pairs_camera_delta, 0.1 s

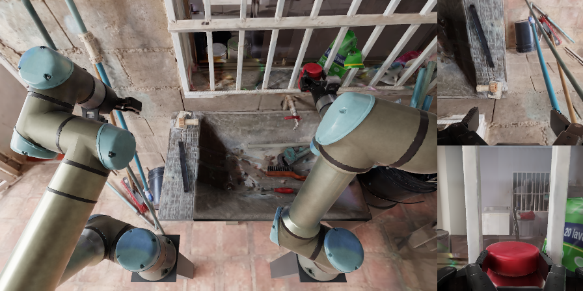R 381 -290 911, -1 -79 61, 100 -2 -1, 65. L -294 -107 706, 4 9 99, -100 -2 4, 88. Camera 947, -2 -53 -85

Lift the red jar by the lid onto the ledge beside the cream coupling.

R: position x=-4 y=+37 z=-24 rotation rx=+0.4 ry=-0.2 rz=-0.4 grip=-39
